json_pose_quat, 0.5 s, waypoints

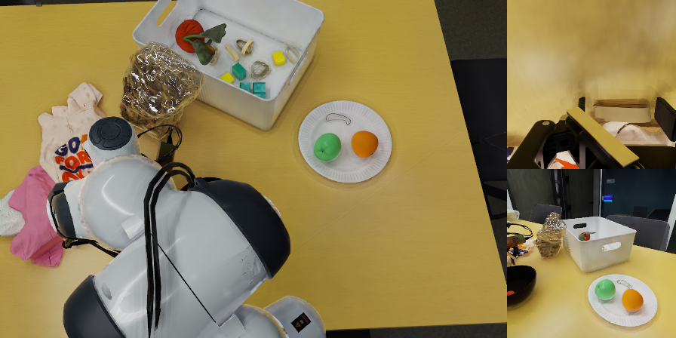R 395 237 14, 4 16 -99, -97 23 -1, 70. Camera -2 -5 1014, 40 -5 -92, -14 -99 0
{"arm": {"position": [0.395, 0.237, 0.014], "rotation": [0.069, -0.618, 0.781, 0.051], "gripper": 0.070}}

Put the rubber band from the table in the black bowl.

{"arm": {"position": [0.395, 0.236, 0.015], "rotation": [0.069, -0.618, 0.781, 0.052], "gripper": 0.015}}
